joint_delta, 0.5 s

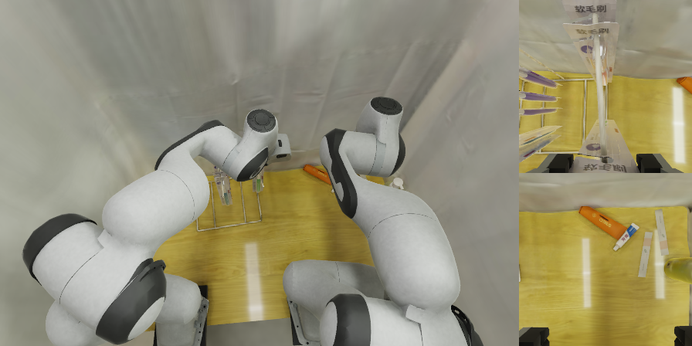R joints -7 -36 -11 -152 -8 116 31, 329 -348 347, -2 0 -100, 3 -100 0, 78. L joints -14 -13 -25 -139 3 134 0, 383 -59 313, 16 3 -99, 9 -100 -2, 41. Camera -91 -42 1126, 48 -2 -88, -5 -100 -1

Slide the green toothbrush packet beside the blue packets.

L463428489441450492482496
